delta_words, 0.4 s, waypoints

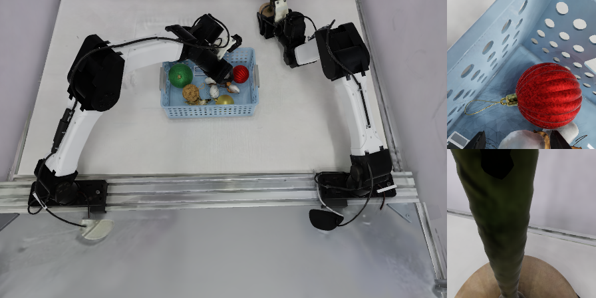R 163 849 870, -36 17 92, 93 1 37, 68. L 7 835 602, 49 85 18, 61 -20 -76, 56. Camera 876, 0 93 38, 100 0 0

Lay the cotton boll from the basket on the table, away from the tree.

R right 0 close 41 L left 1 down 7 near 2 ccw 1 tipleft 1 close 1
